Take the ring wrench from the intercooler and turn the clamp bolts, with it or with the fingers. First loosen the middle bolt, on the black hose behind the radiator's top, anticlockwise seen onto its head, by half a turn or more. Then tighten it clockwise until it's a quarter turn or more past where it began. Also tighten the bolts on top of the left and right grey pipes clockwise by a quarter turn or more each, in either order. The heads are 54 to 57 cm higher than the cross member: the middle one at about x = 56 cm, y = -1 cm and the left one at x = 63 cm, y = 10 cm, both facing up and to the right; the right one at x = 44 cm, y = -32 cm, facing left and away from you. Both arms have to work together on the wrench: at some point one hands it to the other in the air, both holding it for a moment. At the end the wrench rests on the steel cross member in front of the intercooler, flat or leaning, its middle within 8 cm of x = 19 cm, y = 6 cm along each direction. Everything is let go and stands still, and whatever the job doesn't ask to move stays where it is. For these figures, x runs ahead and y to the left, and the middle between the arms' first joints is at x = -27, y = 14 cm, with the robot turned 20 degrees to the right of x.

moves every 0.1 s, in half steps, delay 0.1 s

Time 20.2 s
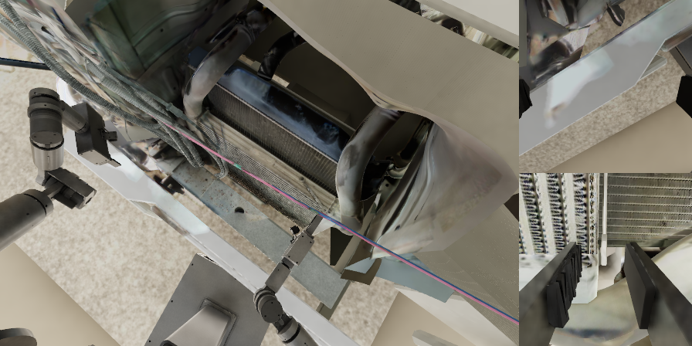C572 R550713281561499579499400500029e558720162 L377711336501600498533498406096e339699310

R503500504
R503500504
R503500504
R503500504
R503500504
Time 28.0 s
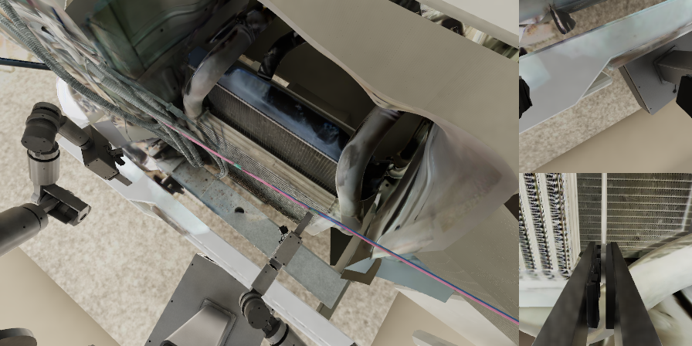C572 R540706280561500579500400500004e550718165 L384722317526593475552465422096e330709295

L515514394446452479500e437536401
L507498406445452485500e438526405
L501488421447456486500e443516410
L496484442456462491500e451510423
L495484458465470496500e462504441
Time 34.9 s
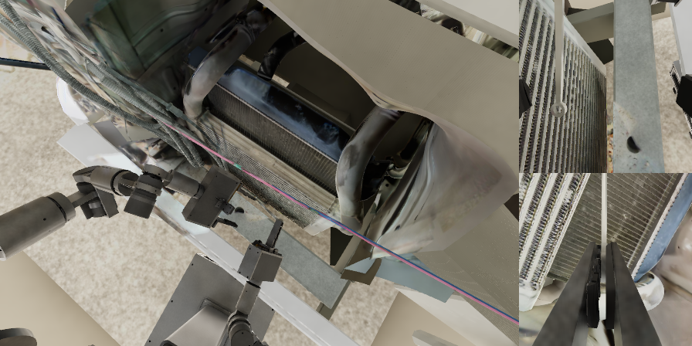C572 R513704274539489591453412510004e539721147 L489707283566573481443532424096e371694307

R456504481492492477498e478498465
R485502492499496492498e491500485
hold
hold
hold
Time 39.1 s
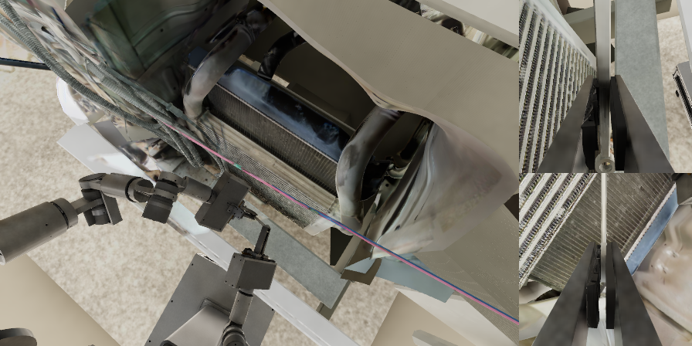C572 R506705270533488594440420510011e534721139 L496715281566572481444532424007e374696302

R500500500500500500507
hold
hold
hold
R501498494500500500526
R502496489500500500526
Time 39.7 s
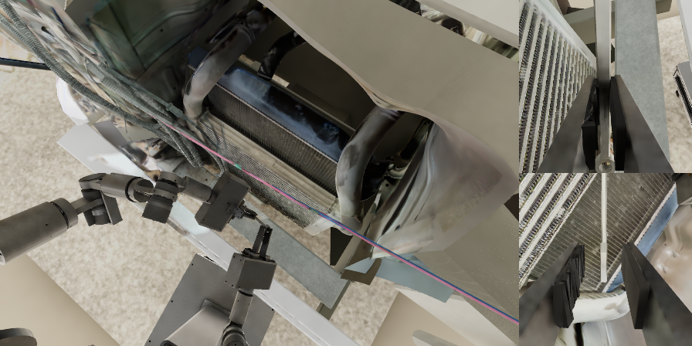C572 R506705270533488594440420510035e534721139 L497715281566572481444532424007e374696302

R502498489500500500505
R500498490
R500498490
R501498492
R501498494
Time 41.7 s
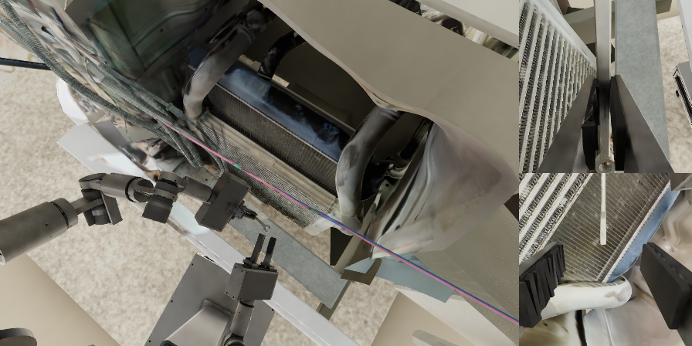C572 R506703263532488594441420510051e536721133 L497715281566572481444532424007e374696302

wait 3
R512492502499504504500e497498505
R546474509501516518500e491498522
R582454515502528534500e485494543
R602444516502532550500e481490558
R605446507502534560500e479486568
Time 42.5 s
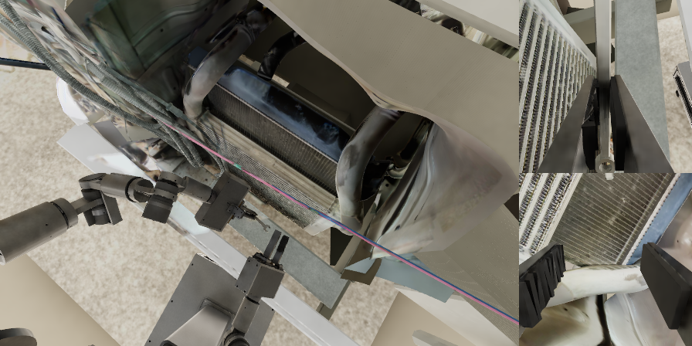C572 R520696265548496587460410518051e533720140 L497715281566572481444532424007e374696302

R593454497499532567500e477482579
R567462489497526569500e475476581
R536468484495518570500e475472579
R508468487496508560500e478472573
R491472485498502549500e481474558
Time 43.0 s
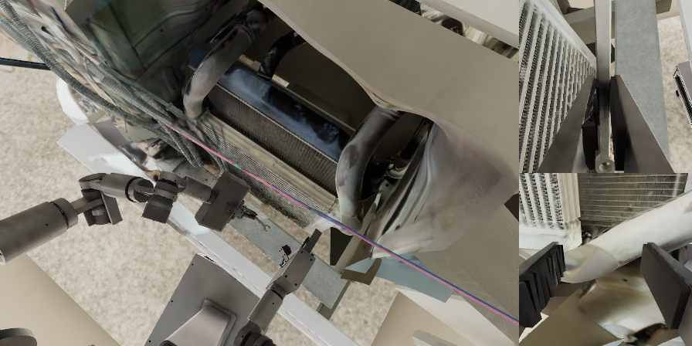C572 R538687262558536573526407525051e528715159 L497715281566572481444532424007e374696302

R486476488498500537500e487478543
R491484493499498520500e492486526
R498492498501498506500e499496508
hold
hold
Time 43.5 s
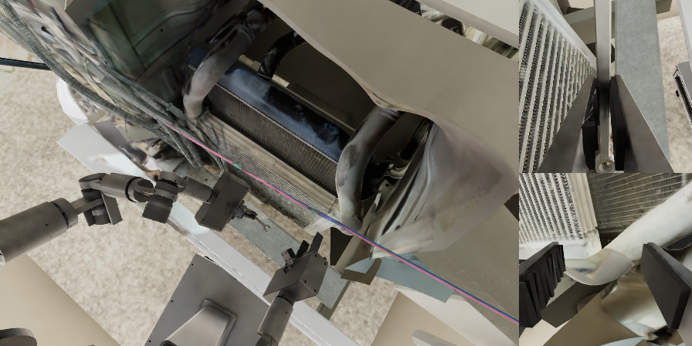C572 R536683260548550572547416526051e525711167 L497715281566572481444532424007e374696302

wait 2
R499498504502502502500e498500500
R498496512507502507500e497500496
R500494524514502512500e498502490
R500494535521506517500e500504486
R499492543528506522500e499506482
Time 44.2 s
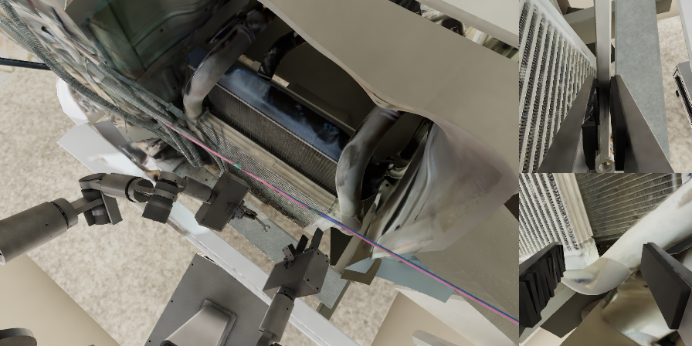C572 R536681263546547575552417521051e525711167 L497715281566572481444532424007e374696302

R498490549531506527500e498506478
R498490551534506531500e496506478
R498490551536504535500e500508474
R498492551537504538500e500508474
R499492545537502542500e498506474
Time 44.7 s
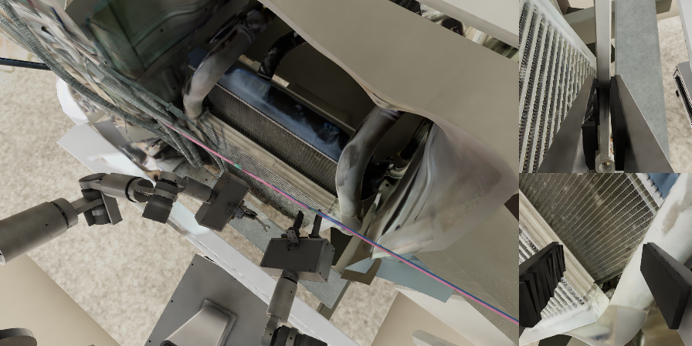C572 R535677278538531587576436490051e524713160 L497715281566572481444532424007e374696302

R499490541537500542500e497506472
R502492534533502541500e498504476
R505492528531500541500e499504480
R504492524529498538500e498504478
R507494517524500535500e499502482
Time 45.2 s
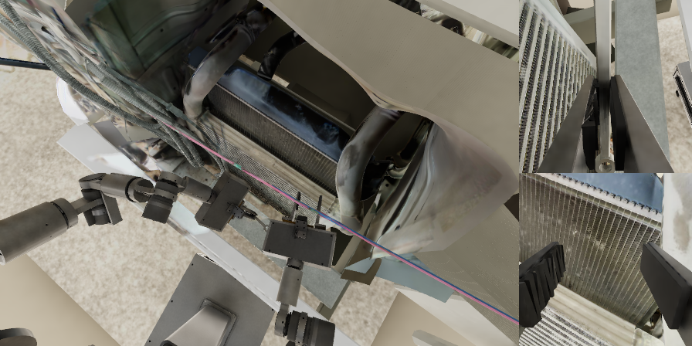C572 R535673288529513595594477474051e524714154 L497715281566572481444532424007e374696302

R506494511521500529500e499502484
R505498507515498520500e500502488
R503500504508498511500e501502492
Re500500498
hold
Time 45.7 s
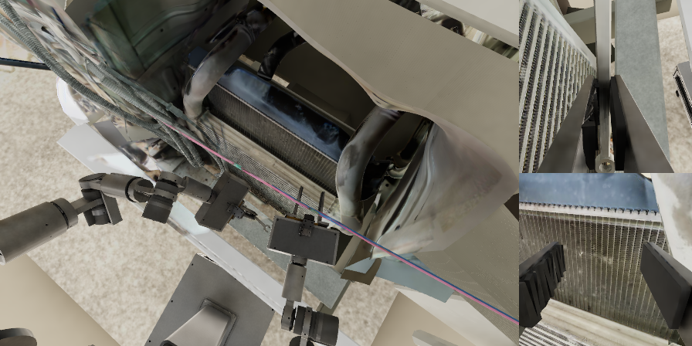C572 R536672291526505596596499474051e523715151 L497715281566572481444532424007e374696302

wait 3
L500516502501498504494e504500497
L500558510499494516494e513500492
L495608519497488531494e524500486
L486644527497482541494e531498479
L469662532498478547494e537498476
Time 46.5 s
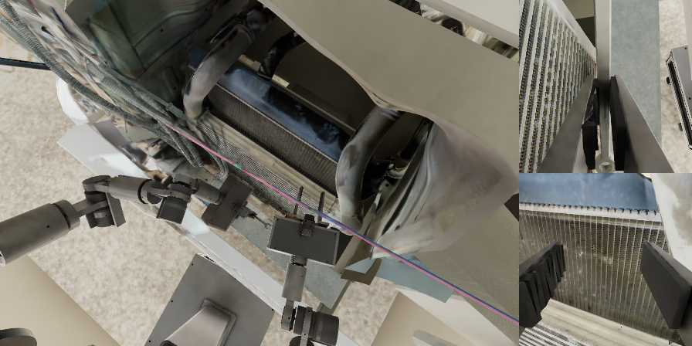C572 R536672291526505596596500474051e523715151 L496728283557580484444524421007e377696301

L453662534500476549494e538498473
L441646534504476548494e538496471
L435620533505480542494e534496474
L443586526503484532494e525496480
L466548516503490520494e516496487
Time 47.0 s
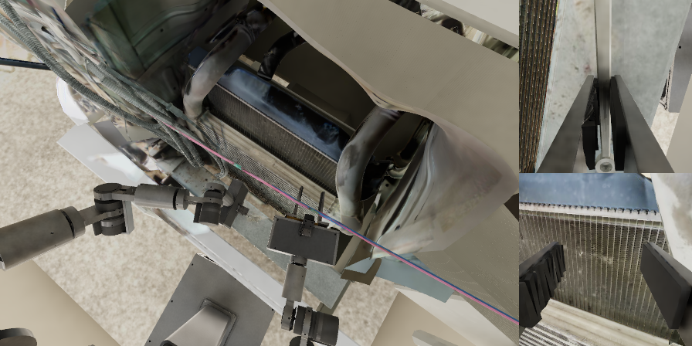C572 R536672291526505596596500474051e523715151 L482768293520598493457502410007e387696294

L489516506501496508494e507498495
hold
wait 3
L500502500
L500504500
L500506500
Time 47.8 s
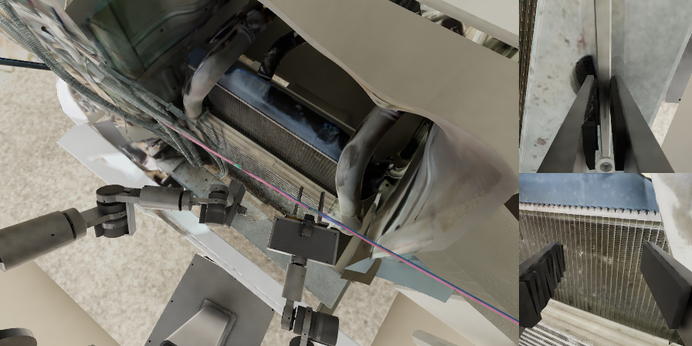C572 R536672291526505596596500474051e523715151 L478775295511599495461500408007e389695292

L500506500
L500506498
L500504498
L500504500
L500504500
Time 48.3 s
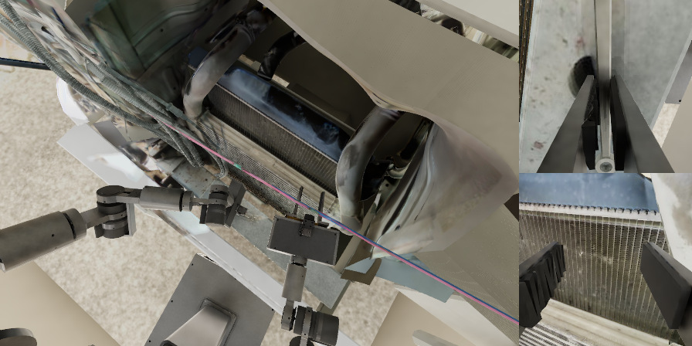C572 R536672291526505596596500474051e523715151 L478776295511599495461500408007e389695292

L500506500
L500506500
L500504500
L500504500
L500504500
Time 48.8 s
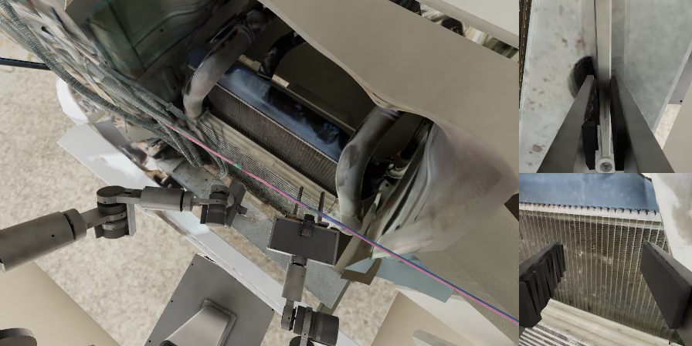C572 R536672291526505596596500474051e523715151 L478777295511599495461500408007e390695291

L500506500
L500506498
L498504498
L498506500
L500504500
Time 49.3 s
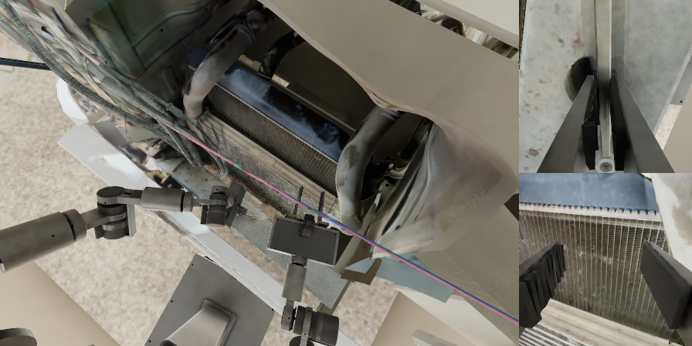C572 R536672291526505596596500474051e523715151 L478778295511599495461500408007e390696291

L500504500
L500506500
L500506500
L500504500
L500504500
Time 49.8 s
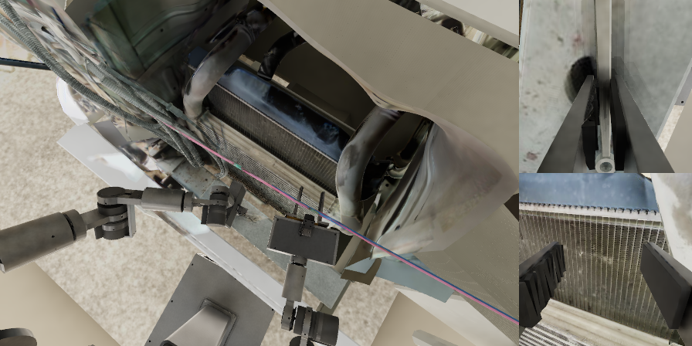C572 R536672291526505596596500474051e523715151 L478779295511599495461500408007e390696290

L500504500
L500504498
L500506498
L500506500
L500504500
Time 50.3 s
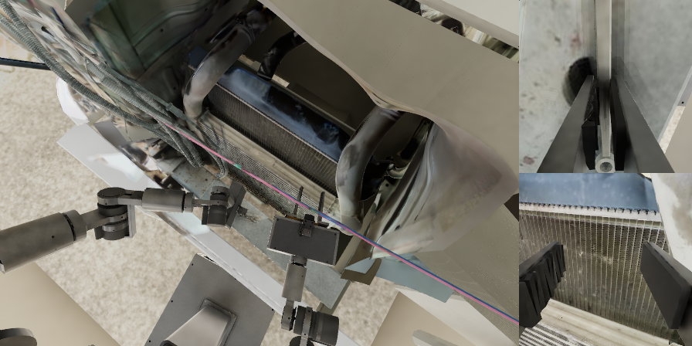C572 R536672291526505596596500474051e523715151 L478780295511599495461500408007e390696290

L500504500
L500504500
L500506500
L500506500
L500504498
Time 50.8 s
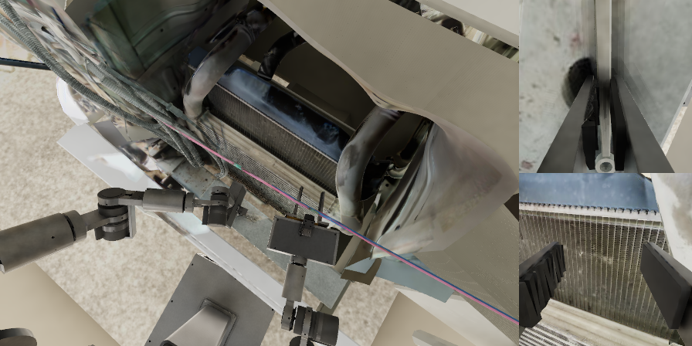C572 R536672291526505596596500474051e523715151 L478781295511599495461500408007e390696290

L500500500
hold
L500500500
L498498500
L498496500
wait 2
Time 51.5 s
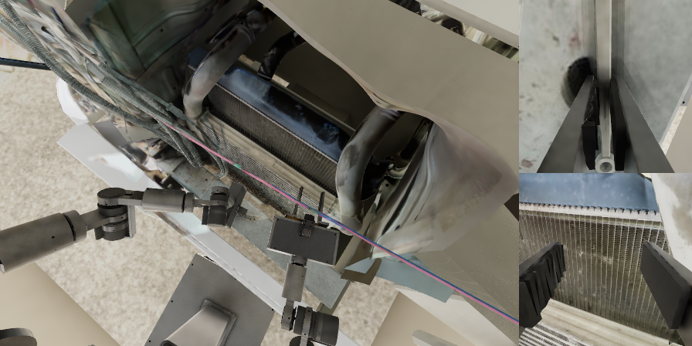C572 R536672291526505596596500474051e523715151 L478781295511599495461500408007e390696290

hold
L498502500500500500518
L500500500500500500518
L500478500500500500532
L500456500500500500526
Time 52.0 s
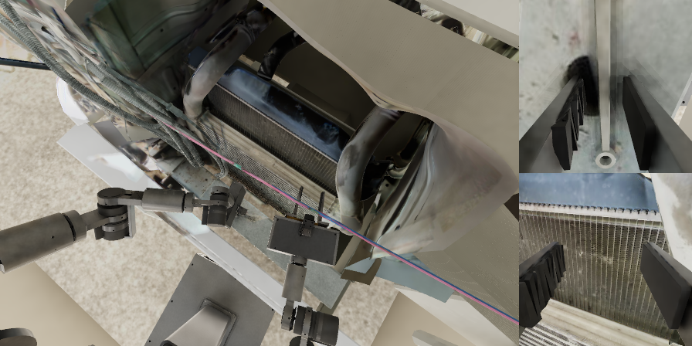C572 R536672291526505596596500474051e523715151 L478780295511599495461500408034e390696290

L500448502500500498506
L500450502
L500472502
L502494502
hold
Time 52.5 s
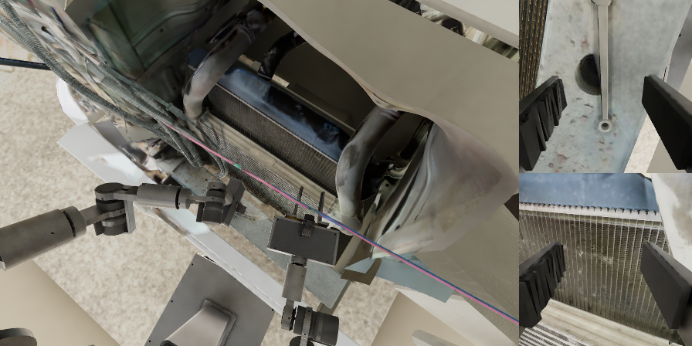C572 R536672291526505596596500474051e523715151 L478770295512599495461500408050e388695294

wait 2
L506496499502502498500e500498502
L524484498501506492500e500492510
L544468495499512482500e498486523
L561452488498520474500e493480534
L572436480499524468500e495472541
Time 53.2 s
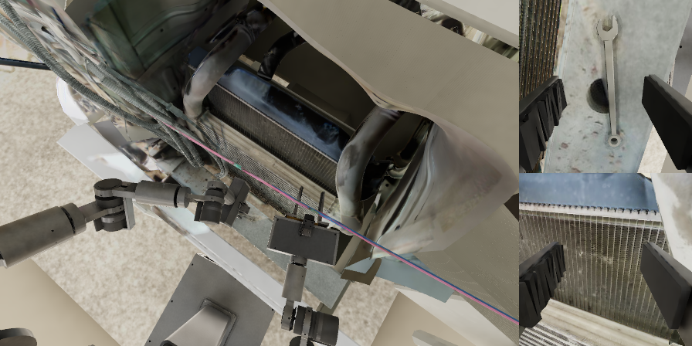C572 R536672291526505596596500474051e523715151 L485765293522597493455504411050e388692297

L576420471498528462500e490466548
L572410458497532458500e487460555
L562402447495534458500e485454557
L548396433493536459500e485448557
L530394426493534459500e479446558
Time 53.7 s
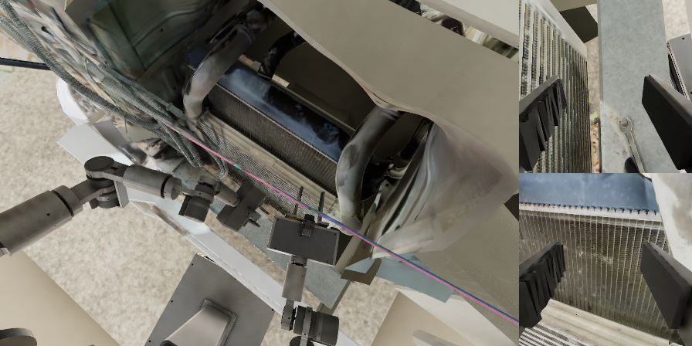C572 R536672291526505596596500474051e523715151 L504743282551584479437520425050e385683309

L511394419489534459500e475442557
L493398420488530463500e472444553
L477402425486526466500e470442552
L467406433483522468500e467442548
L459414446483516472500e466446542
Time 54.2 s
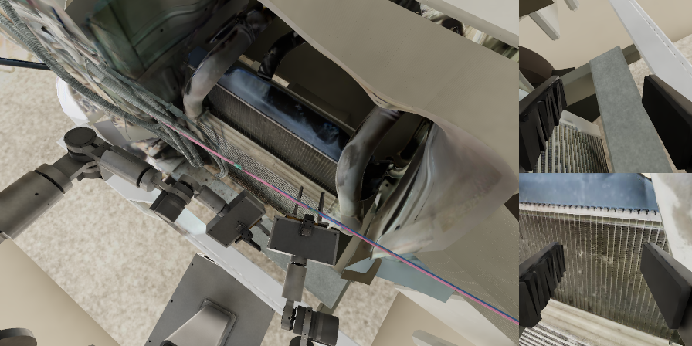C572 R536672291526505596596500474051e523715151 L505711257568553450428539443050e378666325

L457422459484510474500e465450536
L456430469482506479500e467454532
L458440481483504485500e470460525
L466448489488500488500e475466520
L475460496490498489500e478472516
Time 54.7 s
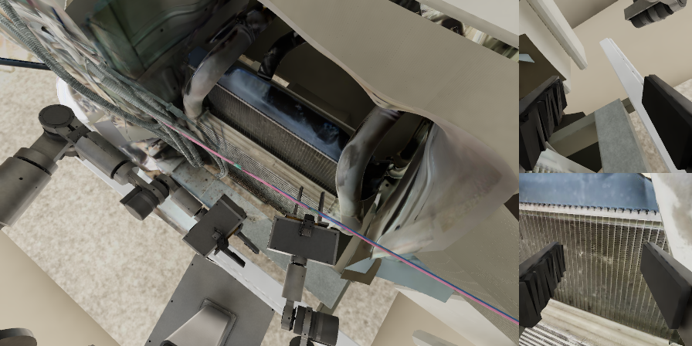C572 R536672291526505596596500474051e523715151 L494691247573529438432544441050e370654334

L482472499493498493500e484482511
L488486500495500497500e491490506
L496494501e496496503
hold
hold
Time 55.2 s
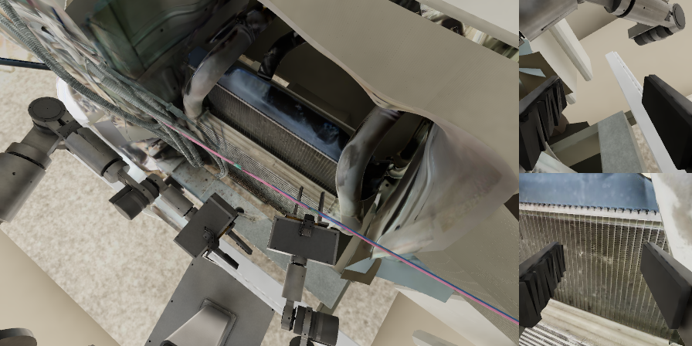C572 R536672291526505596596500474051e523715151 L490685247575522437435544438050e366650336

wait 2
L500498500502500498500e500498500
L502494500507502495500e504490501
L506486499516506489500e511482502
L510478498526510484500e515472504
L512472498531512479500e519462503
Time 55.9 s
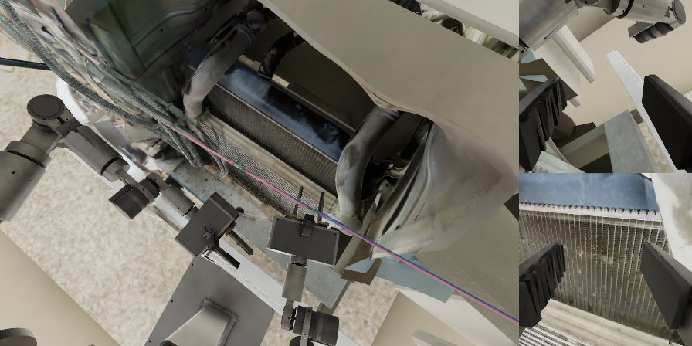C572 R536672291526505596596500474051e523715151 L491683247574523437436553445050e368647337

L514466498536514474500e521454503
L514462498544516470500e521450503
L516456497551518465500e520446501
L515454495555520463500e524434498
L515450495560522460500e526418496
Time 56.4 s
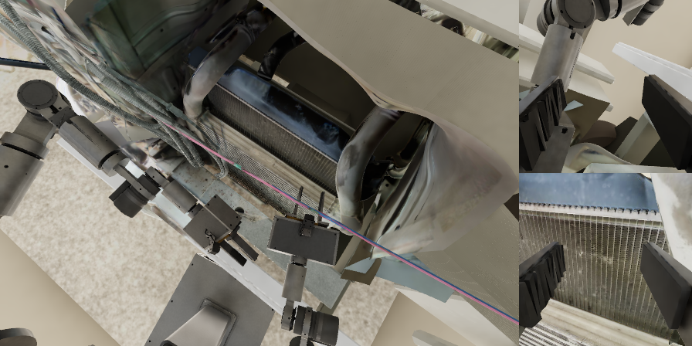C572 R536672291526505596596500474051e523715151 L494675246572528437448583478050e373635338

L514450498566526459500e525406492
L512450498568526458500e524394488
L512448500576528455500e519400483
L510446498578532455500e516392477
L509448503581532452500e511392470
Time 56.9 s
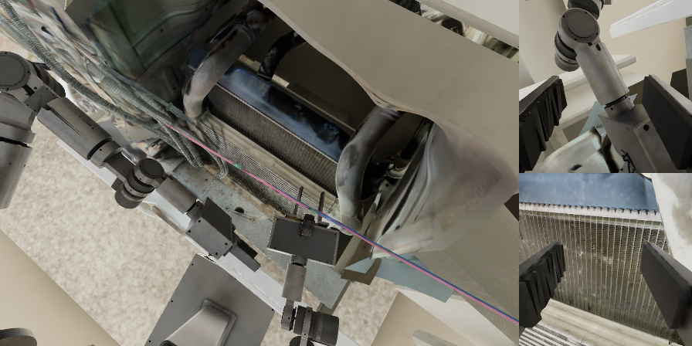C572 R536672291526505596596500474051e523715151 L498660245570541442494585552050e380608334

L507450507584534454500e505396467
L506452509584534458500e503388457
L505452515588534457500e496390452
L501454516588536459500e489396447
L500454522591538461500e486396439
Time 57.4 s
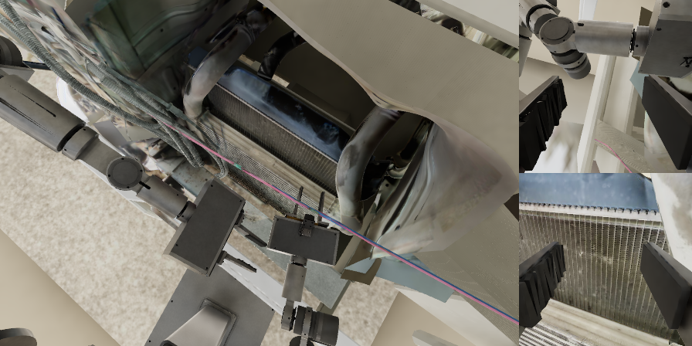C572 R536672291526505596596500474051e523715151 L500648248573551455539523589050e381581325

L500454526589536465500e481400434
L499454533590534469500e478404429
L496454535590534471500e471412426
L494452539587532475500e469422426
L491452542584530480500e467428424
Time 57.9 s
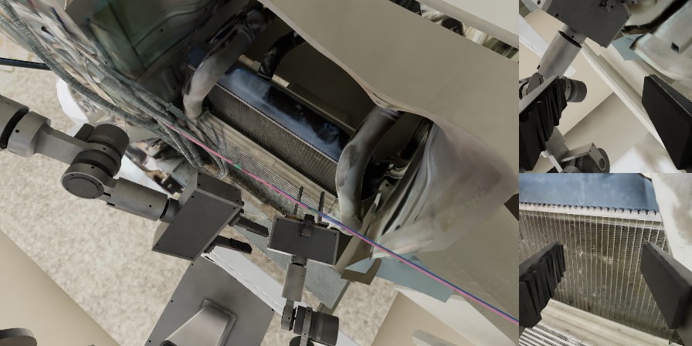C572 R536672291526505596596500474051e523715151 L500634256580556478559432544050e374553304

L491452544582528482500e465436425
L489452544581526485500e467442422
L487450545577524487500e466450427
L485450545570520492500e467460433
L485452543564516495500e467466437
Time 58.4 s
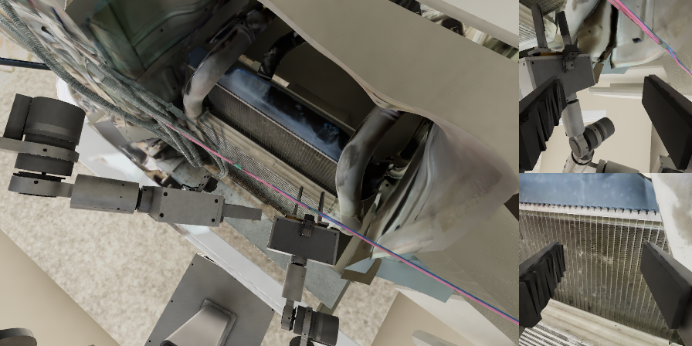C572 R536672291526505596596500474051e523715151 L497621268585552499549419468050e366537283

L486454539560514496500e472472440
L486460535554514497500e473478448
L485464533546510498500e475484458
L487468529536508500500e479486461
L487474522529506501500e483490470
